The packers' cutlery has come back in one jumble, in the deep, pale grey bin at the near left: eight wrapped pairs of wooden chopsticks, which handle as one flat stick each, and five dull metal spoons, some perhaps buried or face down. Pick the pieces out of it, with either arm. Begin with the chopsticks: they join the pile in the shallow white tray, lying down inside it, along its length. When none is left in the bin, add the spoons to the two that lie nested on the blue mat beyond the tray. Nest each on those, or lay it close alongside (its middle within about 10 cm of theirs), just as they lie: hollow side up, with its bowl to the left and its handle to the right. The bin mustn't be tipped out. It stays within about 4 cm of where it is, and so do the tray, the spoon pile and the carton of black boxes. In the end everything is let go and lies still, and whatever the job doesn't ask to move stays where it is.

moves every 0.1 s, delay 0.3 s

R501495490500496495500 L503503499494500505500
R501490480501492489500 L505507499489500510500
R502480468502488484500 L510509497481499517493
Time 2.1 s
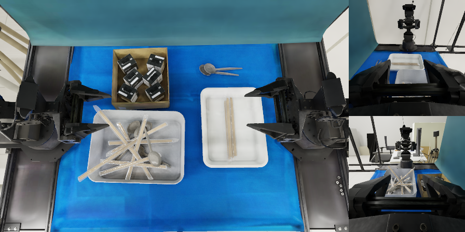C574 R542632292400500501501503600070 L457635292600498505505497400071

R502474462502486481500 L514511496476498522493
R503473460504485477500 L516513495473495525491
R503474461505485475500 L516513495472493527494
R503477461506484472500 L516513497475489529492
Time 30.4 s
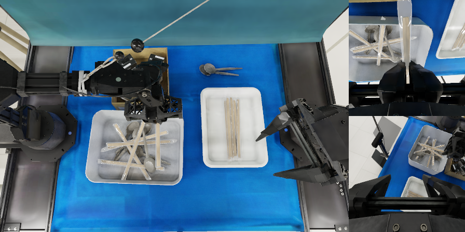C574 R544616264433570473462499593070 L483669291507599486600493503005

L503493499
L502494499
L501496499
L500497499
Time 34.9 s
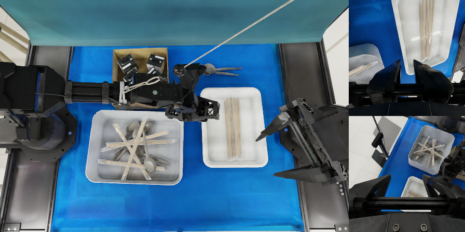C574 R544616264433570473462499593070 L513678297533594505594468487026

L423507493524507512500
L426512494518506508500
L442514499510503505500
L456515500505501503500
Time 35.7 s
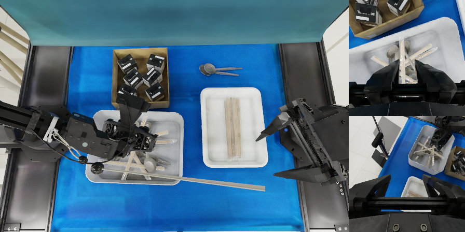C574 R544616264433570473462499593070 L466680290515591540595499468031

L497507504502498503500
L497507504502498503500
L498506503
L498505502
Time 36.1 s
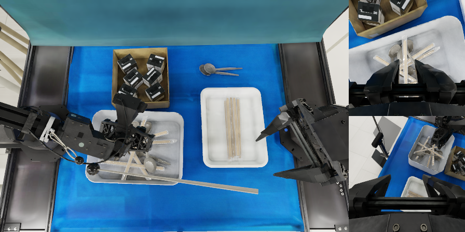C574 R544616264433570473462499593070 L465680290515590540595499468031

L498503502
L499502501
hold
hold
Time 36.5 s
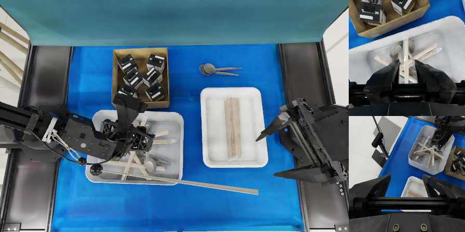C574 R544616264433570473462499593070 L465681290513590541595501469031

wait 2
L502511506
L504522509500501499500
L505531514
L506534517
L506530516
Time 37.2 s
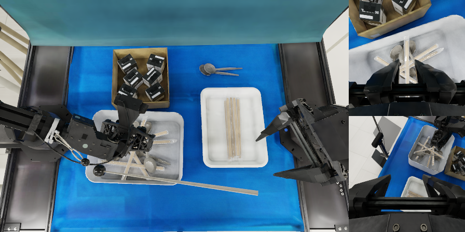C574 R544616264433570473462499593070 L465684291512590542595502468031

L505525513
L504521510
L503519509
L501512506
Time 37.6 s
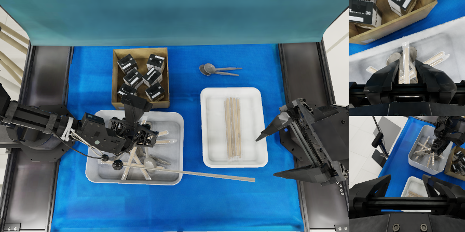C574 R544616264433570473462499593070 L466695296513590542595501468031

L500505504
L500501502499500500469
L500500501500500500469
L500500502500499500483
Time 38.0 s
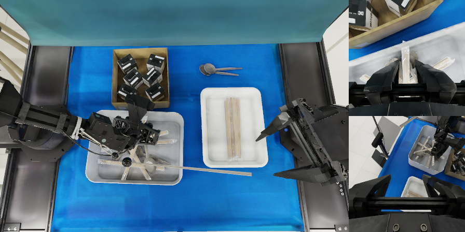C574 R544616264433570473462499593070 L467700298513590542595501467031

L500500501500500500494
L499500501500500500494
L500500501500500500494
L500490501
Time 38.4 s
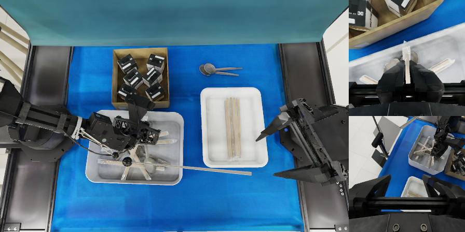C574 R544616264433570473462499593070 L467701298513590542595501467007

L500481501
L501464501
L505452499499500498494
L506439499498500498494
L505431499497499498494
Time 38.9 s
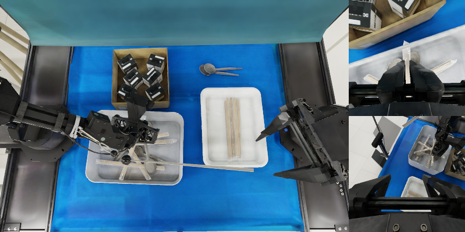C574 R544616264433570473462499593070 L466698299511590542595503468007

L510428498496498497494
L515429498495497497494
L533448498484485494494
L548464497473473491494
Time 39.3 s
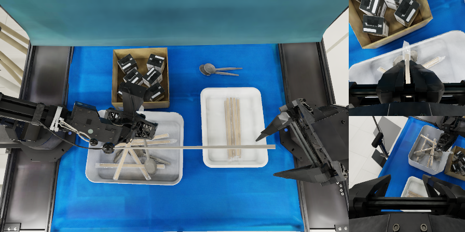C574 R544616264433570473462499593070 L466679299511591541594504467007

L548480498475473493494
L540488498480479495494
L524492496489489497494
L513492495495496497494
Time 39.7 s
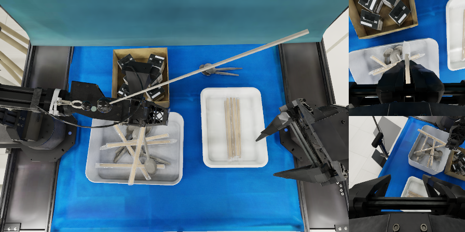C574 R544616264433570473462499593070 L477664298509597524599494488007

L507492496498499497494
L506492497
L505493498
L505492499
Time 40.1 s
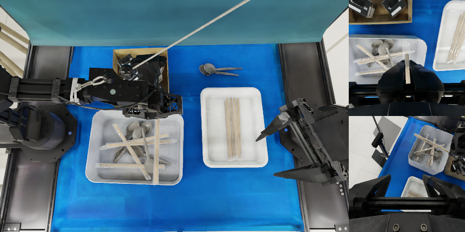C574 R544616264433570473462499593070 L483664298508599513600492503007

L504494498
L502496499
L501497499
hold
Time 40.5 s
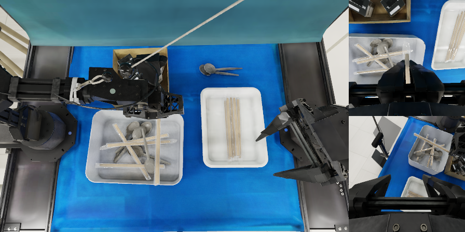C574 R544616264433570473462499593070 L484663298509599512599490503007

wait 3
L512503503501500497494
L524508508502500495494
L545515515504500491494
L559520522506499488494
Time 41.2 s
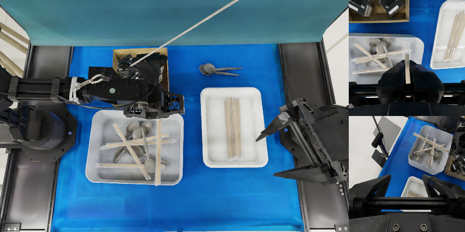C574 R544616264433570473462499593070 L485662297510599512599489503007

L568524527506498486494
L571524529506498486494
L572523528506498485494
L572523528507498485494
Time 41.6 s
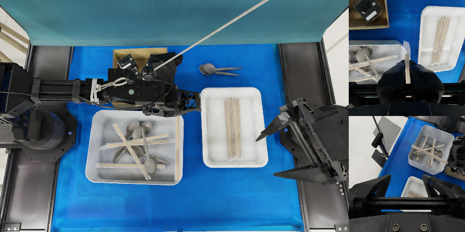C574 R544616264433570473462499593070 L501666302522596516597477503007

L571525527507499483494
L570527527507499482494
L558539526505500488494
L546550523504500494494
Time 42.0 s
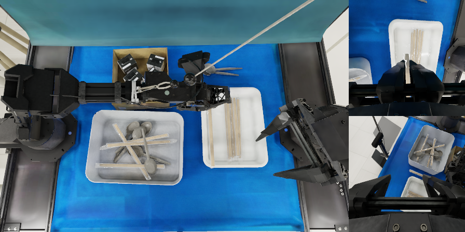C574 R544616264433570473462499593070 L527675311538589524592460503007

L531547518502500497494
L520539513
L513527509
L510521508
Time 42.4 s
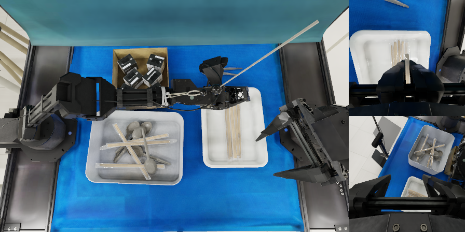C574 R544616264433570473462499593070 L546692318548583528587450502007

L507509507501500498520
L505499506501500498520
L503494505501500498514
L502493505
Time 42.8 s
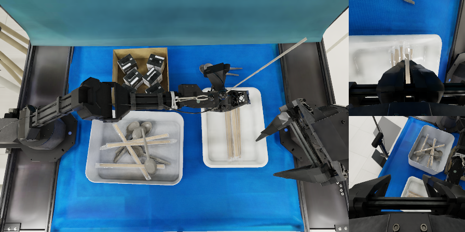C574 R544616264433570473462499593070 L550704321548583528586450502009

L502493506
L502493505
L501495504
L497483500
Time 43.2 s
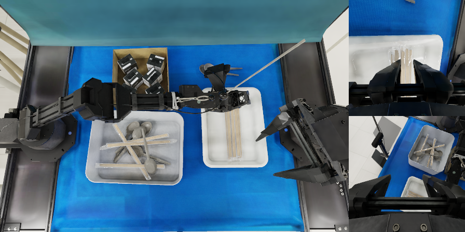C574 R544616264433570473462499593070 L551705321548583528586449502025

L494470496
L485448491
L478429488
L462435477
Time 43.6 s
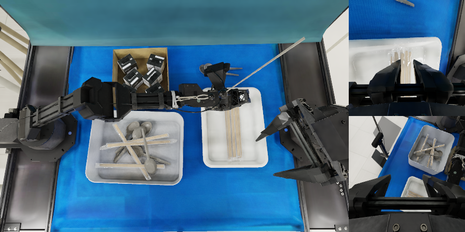C574 R544616264433570473462499593070 L551704322548583529586449502025

L449448467
L444471461502516510500
L443487460504530519500
L439497463502537523500
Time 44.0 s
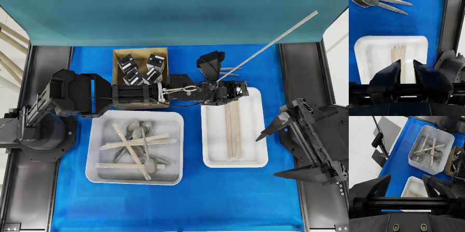C574 R544616264433570473462499593070 L544686321549582530585448503025

L434502463500539523500
L431502462497541520500
L429504461495542518500
L429504461493543515505
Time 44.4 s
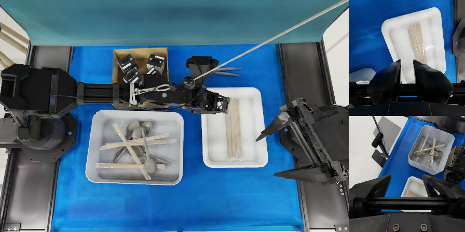C574 R544616264433570473462499593070 L522678307540590518589467469025

L429504461491543513505
L430505462488543511500
L429506462485543509500
L433508465482541506500
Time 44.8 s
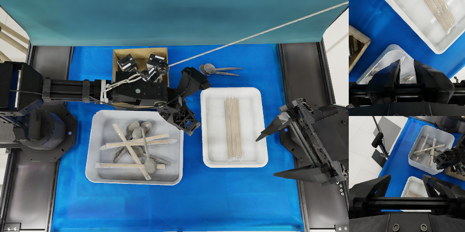C574 R544616264433570473462499593070 L499677294525597496564480426028

L436511467480540504500
L436521467486524503500
L436529466492509503500
L448529472497502503500
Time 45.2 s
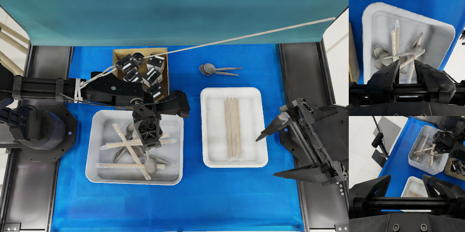C574 R544616264433570473462499593070 L477677281509595471516470406030

L458528475498502504500
L474520484498501504500
L485513491498500503500
L490509494498501503500
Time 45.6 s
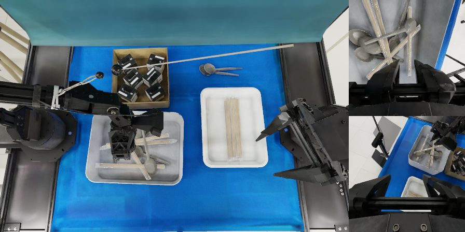C574 R544616264433570473462499593070 L459684272505593463503463407030

L491508494498501504500
L492508495499501504500
L491509495499501504500
L493508495499501503500
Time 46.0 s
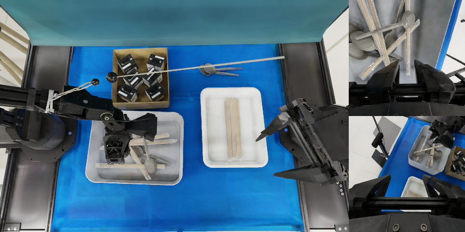C574 R544616264433570473462499593070 L456686271505592462503462408030

L495505497
L498503499
hold
hold
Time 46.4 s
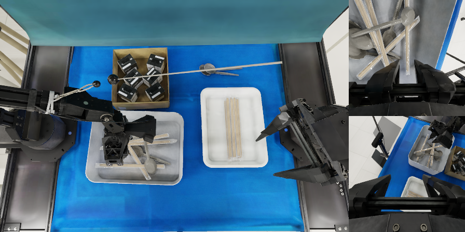C574 R544616264433570473462499593070 L454687269503592461503461408030

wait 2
L500510495500500501500
L500521490500501503500
L499532485500502504500
L500536484500502504500
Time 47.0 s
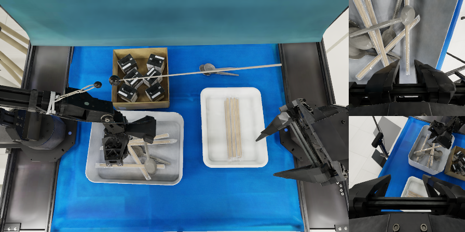C574 R544616264433570473462499593070 L454688269502592461504461408030

L499532486
L500525490
L500520492
L500519493
